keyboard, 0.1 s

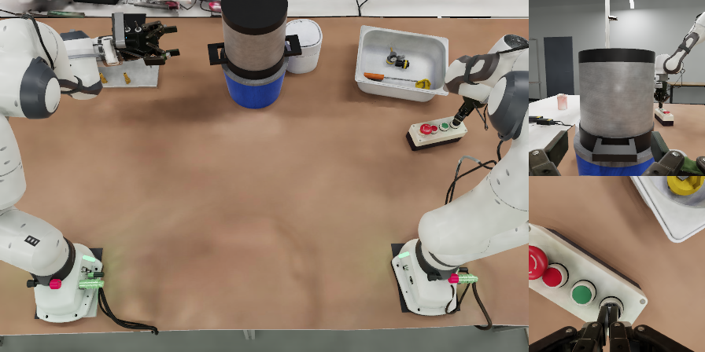R 655 1151 750, 0 100 0, 66 0 75, 7. L -242 975 907, 99 -3 16, 16 0 -99, 88. Camera 1250, 2 91 42, 100 -2 0

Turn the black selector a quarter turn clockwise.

R> e4
